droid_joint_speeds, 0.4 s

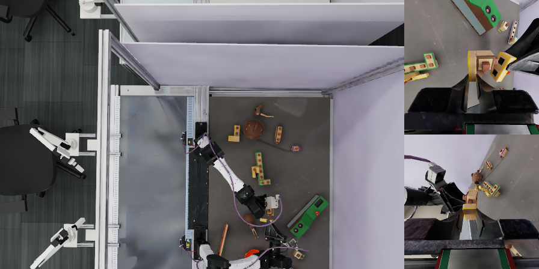R joints 2 102 74 -6 -80 29, 371 -129 233, 11 99 -10, 43 -14 -89, 31. L joints -51 104 95 -37 -18 -51, 332 -57 200, 65 -32 -69, -3 -92 40, 15. Camera 56 289 2009, -3 2 -100, 100 1 -3

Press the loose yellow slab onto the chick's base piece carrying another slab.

[-0.01, 0.02, 0.10, -0.29, -0.02, -0.24, 1.00, 0.00, 0.00, 0.00, 0.00, 0.00, 0.00, 1.00]
